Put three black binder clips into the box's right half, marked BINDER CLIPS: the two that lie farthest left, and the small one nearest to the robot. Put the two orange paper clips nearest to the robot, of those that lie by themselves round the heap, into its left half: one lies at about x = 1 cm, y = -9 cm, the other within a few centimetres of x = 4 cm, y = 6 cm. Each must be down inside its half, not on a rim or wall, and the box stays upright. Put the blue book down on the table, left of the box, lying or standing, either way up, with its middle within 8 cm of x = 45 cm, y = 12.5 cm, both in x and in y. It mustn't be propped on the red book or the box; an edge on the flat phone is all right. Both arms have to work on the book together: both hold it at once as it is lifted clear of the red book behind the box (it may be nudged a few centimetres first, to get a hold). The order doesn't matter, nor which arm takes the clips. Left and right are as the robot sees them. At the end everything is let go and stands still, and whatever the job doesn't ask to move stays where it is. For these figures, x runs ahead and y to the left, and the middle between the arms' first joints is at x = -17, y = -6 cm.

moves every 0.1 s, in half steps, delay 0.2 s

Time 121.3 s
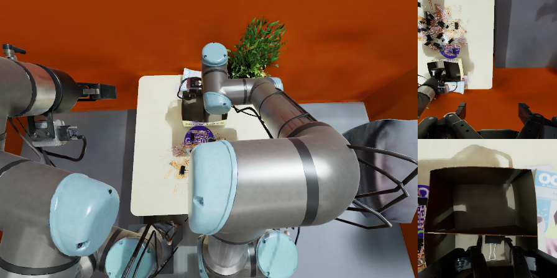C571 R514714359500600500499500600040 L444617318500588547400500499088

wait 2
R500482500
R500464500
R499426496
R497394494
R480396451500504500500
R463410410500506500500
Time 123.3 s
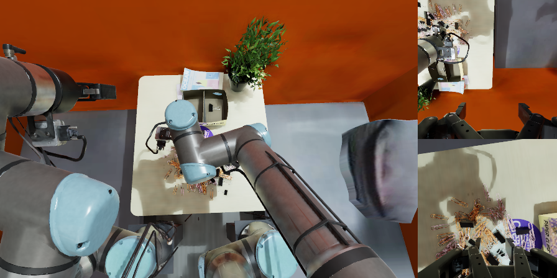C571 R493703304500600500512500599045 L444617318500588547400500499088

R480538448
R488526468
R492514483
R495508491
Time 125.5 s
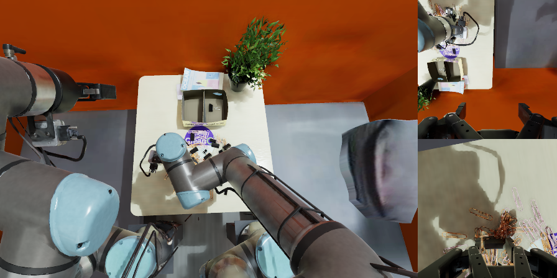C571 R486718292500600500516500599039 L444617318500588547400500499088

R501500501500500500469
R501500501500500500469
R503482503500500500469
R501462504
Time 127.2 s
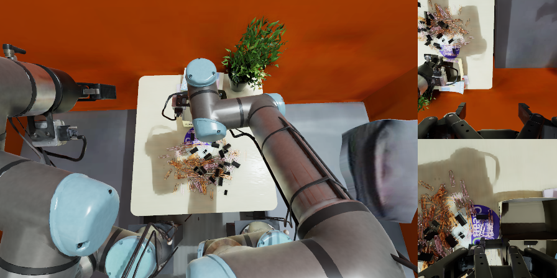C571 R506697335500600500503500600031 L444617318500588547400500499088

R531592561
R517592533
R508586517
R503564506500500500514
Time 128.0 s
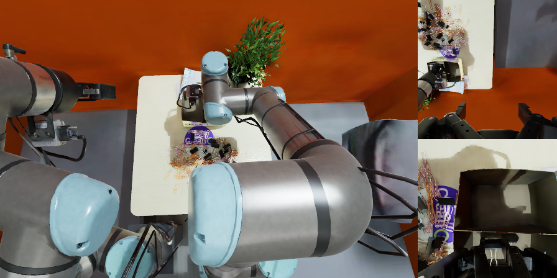C571 R514712350500600500499500600032 L444617318500588547400500499088

hold
hold
hold
hold
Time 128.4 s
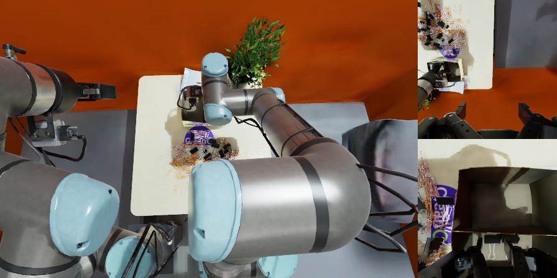C571 R514713350500600500499500600040 L444617318500588547400500499088

R500482500
R500466500
R500430497
R502398496
R508400452500504500500
R516410410500508500500
R526438364500510500491
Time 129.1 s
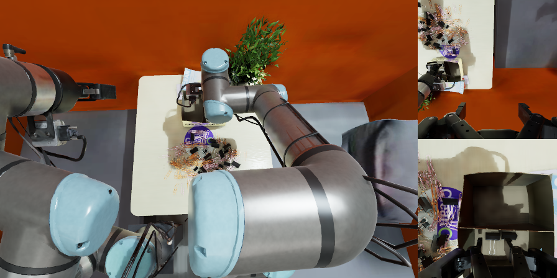C571 R514707349500600499499501600040 L444617318500588547400500499088

R532468332500514500491
R536490312500514500491
R538506302500514500490
R537514298500514500500
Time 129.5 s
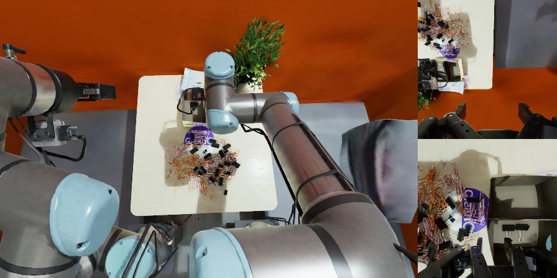C571 R517698335500600500503500600037 L444617318500588547400500499088

R538520297500514500500
R537522295500516500500
R537524295500516500500
R535532302500516500500
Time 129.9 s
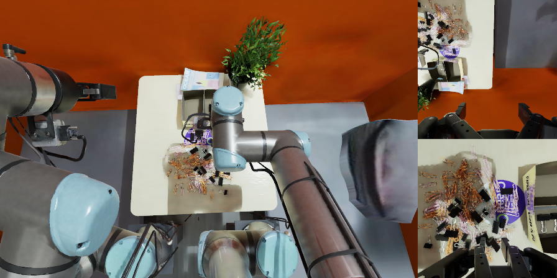C571 R521699311500600499509500600030 L444617318500588547400500499088

R536540309500514500500
R531554333500514500500
R526564356500512500500
R519564392500510500500
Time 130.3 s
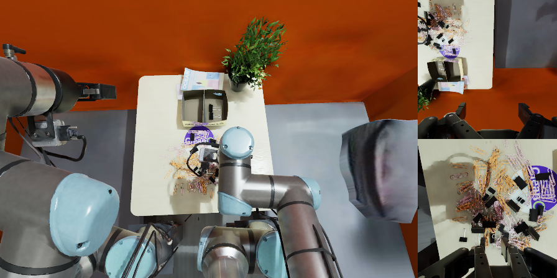C571 R526702287500600500515500599030 L444617318500588547400500499088

R514560420500508500500
R508542449
R505528469
R502514485
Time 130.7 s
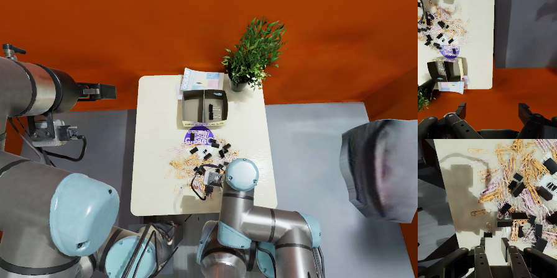C571 R529709272500600500520500598030 L444617318500588547400500499088

R500508492
R502502496
R500502497
hold
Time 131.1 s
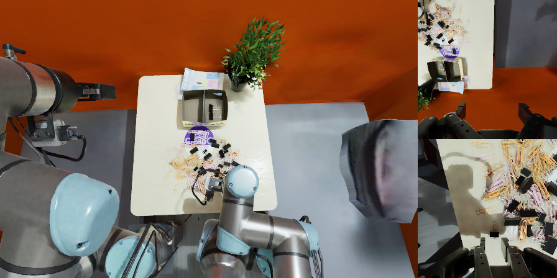C571 R529712270500600500521500598030 L444617318500588547400500499088

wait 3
R495514507
R489528512501502499500
R491538514
R491544511
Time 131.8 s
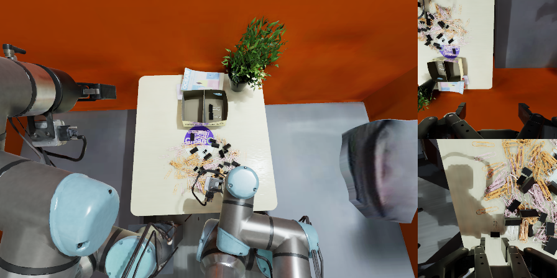C571 R529713270500600500521500598030 L444617318500588547400500499088

R494538508
R496530504
R499520501500502500470
R500512500500502500470
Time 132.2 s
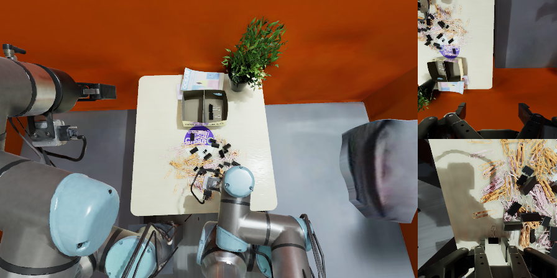C571 R528717271500600500521500598030 L444617318500588547400500499088

R500506500500502500470
hold
R501500501500500500483
R500500500500500500483
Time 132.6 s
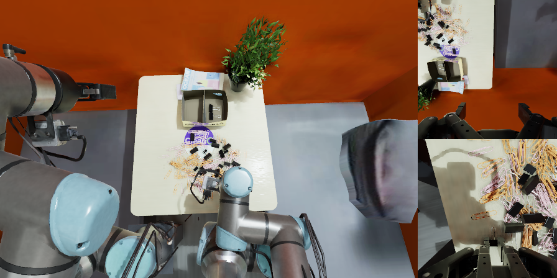C571 R528719271500600500522500598018 L444617318500588547400500499088

R500500500500500500483
R500482503
R501464504
R499430517
R498400531
R496402576500496500490
R493410619500490500490
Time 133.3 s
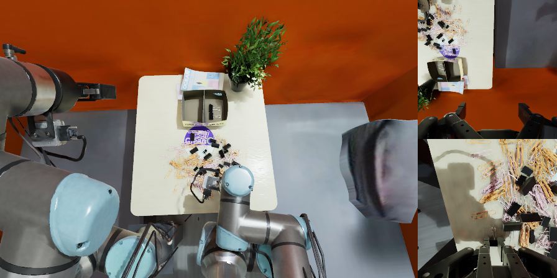C571 R528715272500600500522500598018 L444617318500588547400500499088

R490428659500486500490
R489444689500484500490
R487454707500482500490
R487460716500482500490
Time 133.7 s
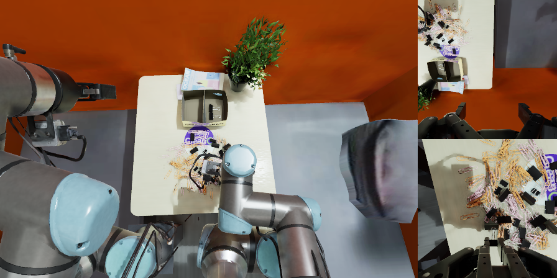C571 R527704283500600500519500598018 L444617318500588547400500499088

R486466719500482500490
R485468720500482500490
R485474720500482500490
R486480722501482501490
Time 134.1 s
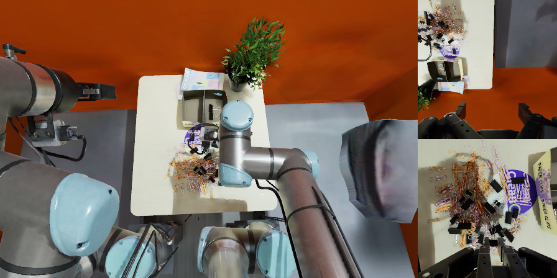C571 R526699308500600499512501599018 L444617318500588547400500499088

R487490716503482500490
R487498710501482501490
R488526672500486500490
R491552637500488500490
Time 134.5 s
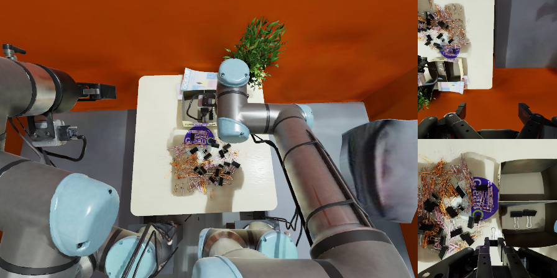C571 R524696335500600500504500600018 L444617318500588547400500499088

R494580589500492500490
R496600555
R497596530
R498588515
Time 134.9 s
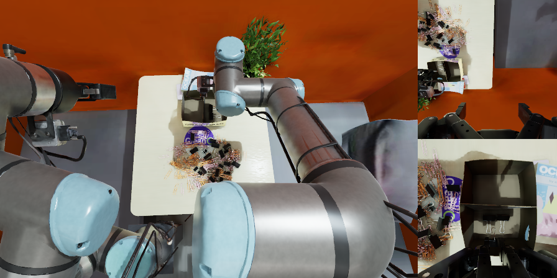C571 R523701352500600499499501600018 L444617318500588547400500499088

R497564505500500500514
R497540503500500500512
R499522501500500500512
R499512501500500500512
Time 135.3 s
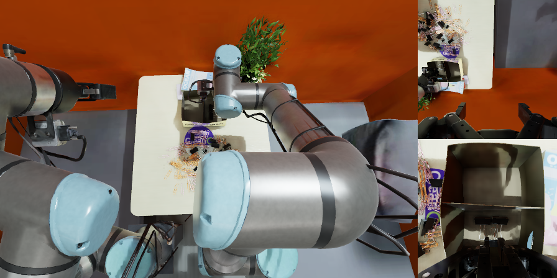C571 R523711355500600500498500600018 L444617318500588547400500499088

R500506500500500500507
R500504500
hold
hold
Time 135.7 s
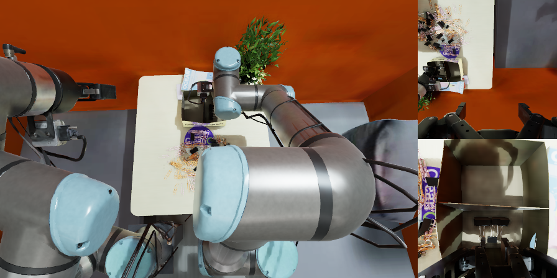C571 R523713355500600500498500600029 L444617318500588547400500499088

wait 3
R500480500
R500462500
R496422496
R495386494
R472392450501480499500
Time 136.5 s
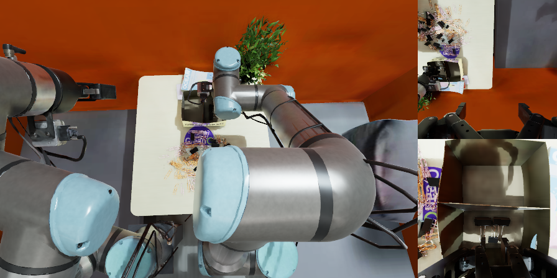C571 R523712354500600499498501600029 L444617318500588547400500499088

R450408408501458499500
R428440366501438499500
R413468334500426500500
R404490318500418500490
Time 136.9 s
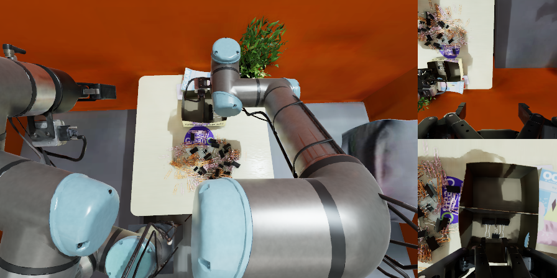C571 R520700350500600500491500600029 L444617318500588547400500499088

R400504310500416500490
R399516306500414500490
R398522305500414500490
R398526305500414500500
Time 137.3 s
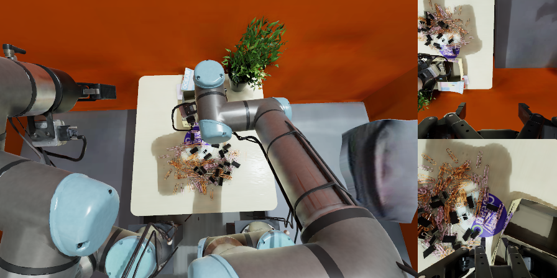C571 R508698329500600500460500592025 L444617318500588547400500499088

R398528305500414500500
R400534307500414500500
R403538313501414501500
R416552334501420501500
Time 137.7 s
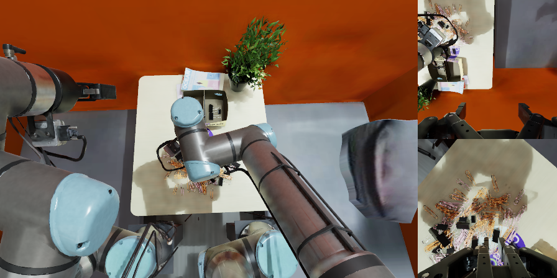C571 R496701305500600500430501571019 L444617318500588547400500499088

R426562354501426501500
R443562388500440500500
R457558415500452500500
R473542446500468500500
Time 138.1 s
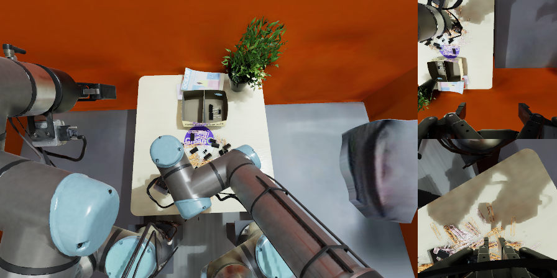C571 R485707285500600500410500544019 L444617318500588547400500499088

R485528468500482500500
R492516483500490500500
R496508493
R499504496
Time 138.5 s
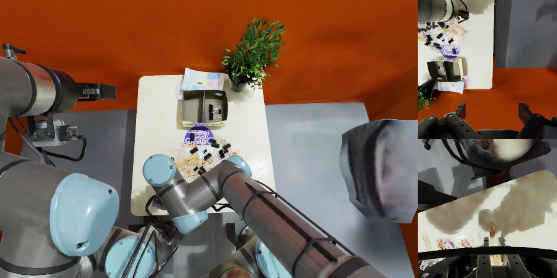C571 R481713277500600500404500530019 L444617318500588547400500499088

hold
hold
hold
hold
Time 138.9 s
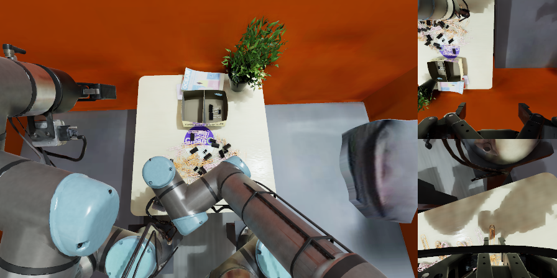C571 R480713276500600500404500528019 L444617318500588547400500499088

hold
R499512496
R498524491
R498530491
R498532491
R497528494
R499522496
R499516499
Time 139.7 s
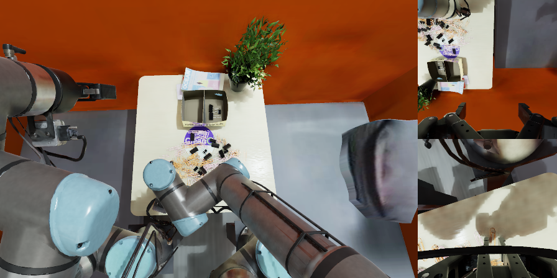C571 R480717275500600500404500528019 L444617318500588547400500499088

R500512500
R500508500
R500504500
hold
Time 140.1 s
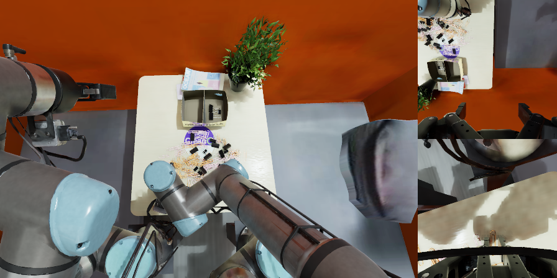C571 R480719275500600500404500528019 L444617318500588547400500499088

hold
hold
hold
R500502500
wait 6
R500502500
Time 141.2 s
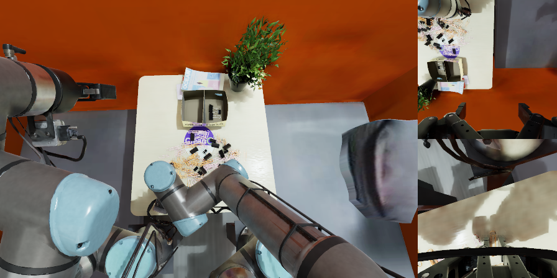C571 R480720275500600500404500528019 L444617318500588547400500499088

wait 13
R500500500500502500490
R500500500500502500490
R500500500500500500490
hold
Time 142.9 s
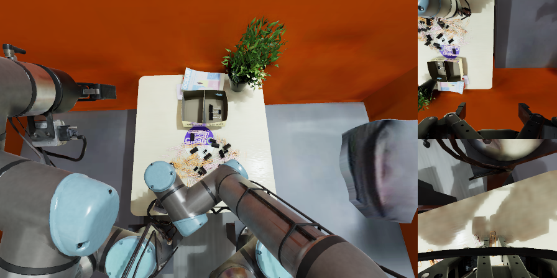C571 R480720275500600500404500528019 L444617318500588547400500499088

hold
hold
R500488500
R500474500
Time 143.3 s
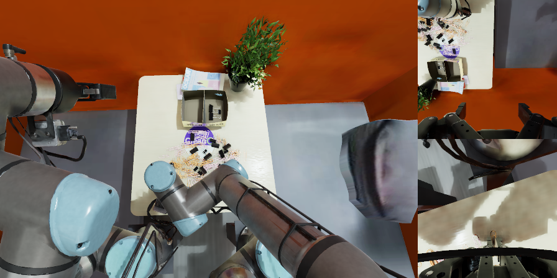C571 R480720275500600500404500528009 L444617318500588547400500499088

R500450508
R498428518
R497424524
R499424525
R499444520
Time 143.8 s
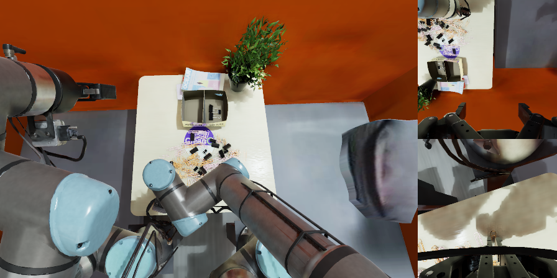C571 R480715275500600500404500528009 L444617318500588547400500499088

R499462514
R500476508
R500486506
R498492504
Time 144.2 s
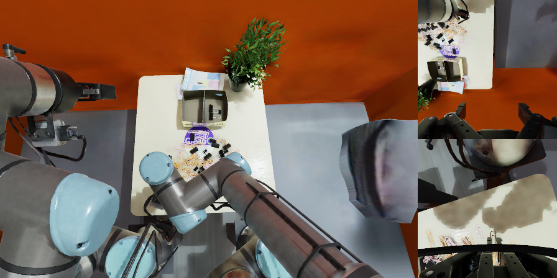C571 R480708277500600500404500528009 L444617318500588547400500499088

R498494504
hold
hold
hold
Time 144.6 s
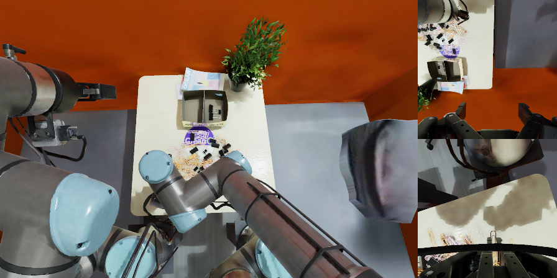C571 R480707278500600500404500528009 L444617318500588547400500499088

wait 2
R505498517500510500500
R508494536500518500500
R517486573500538500500
R522478606500552500500
R532468643500570500500
